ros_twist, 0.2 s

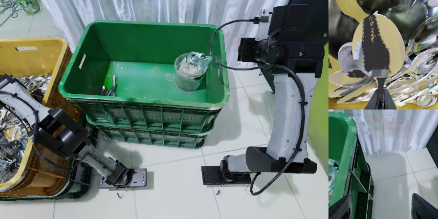R 330 -254 522, 78 -6 -62, -8 -100 0, 59. L 269 510 296, 35 -2 -94, 79 54 28, 4. Camera -120 33 941, 48 0 -87, -3 -100 -2

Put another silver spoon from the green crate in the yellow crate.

right_twist: {linear: {x: 0.000, y: 0.000, z: 0.000}, angular: {x: 0.00, y: 0.00, z: 0.00}}
right_gripper: {position: 0.060}
left_twist: {linear: {x: 0.001, y: 0.001, z: 0.003}, angular: {x: 0.02, y: -0.03, z: 0.00}}
left_gripper: {position: 0.000}
